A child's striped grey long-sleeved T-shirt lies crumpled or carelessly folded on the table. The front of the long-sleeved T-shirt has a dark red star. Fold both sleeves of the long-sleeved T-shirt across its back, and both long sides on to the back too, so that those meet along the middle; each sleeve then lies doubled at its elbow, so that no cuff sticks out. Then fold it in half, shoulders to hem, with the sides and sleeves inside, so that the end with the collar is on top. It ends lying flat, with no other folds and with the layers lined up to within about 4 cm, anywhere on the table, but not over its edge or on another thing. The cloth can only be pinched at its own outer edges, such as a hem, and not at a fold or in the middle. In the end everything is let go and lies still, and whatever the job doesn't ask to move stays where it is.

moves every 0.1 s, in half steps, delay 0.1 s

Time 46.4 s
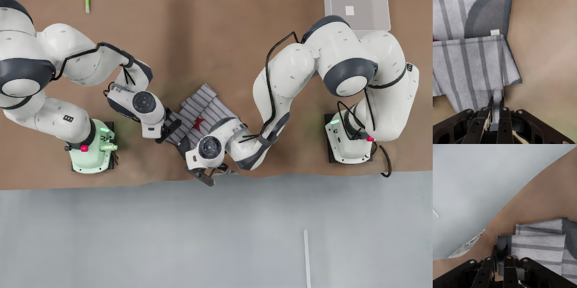C580 R496825288501600500416501554013e575684336 L442825329495600504427500432012e392660331

R496498502500500500488 L498500499498500499488
R496488502500500500488 L497496501498500499488
R498480503 L496492502497500501490
R502462501 L491484506495500504490
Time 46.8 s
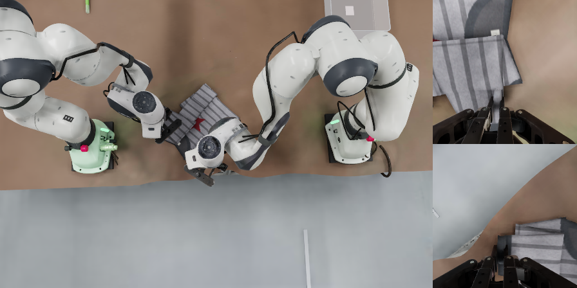C580 R496824288500600500416500554012e575683336 L442825328495600503428499431012e391660331

R507446497 L485476517494502506490
R516434493 L469470540497504510490
R524428491 L454468561500506512490e400500577
R534436490 L446464575501506514490e378510616
